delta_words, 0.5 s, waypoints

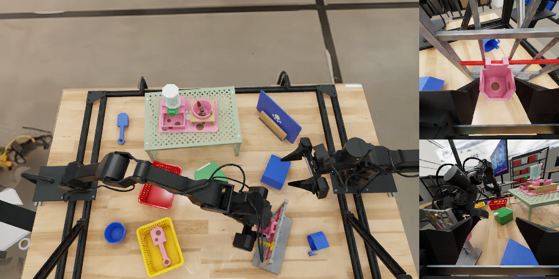R 222 847 291, -98 13 -14, -11 23 97, 80. L 154 931 146, 68 69 -24, -33 0 -94, 54. Camera 1020, -1 90 43, 100 2 0

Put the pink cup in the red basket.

R right 0 tipaway 0 L left 10 up 25 away 3 tipaway 0 close 40
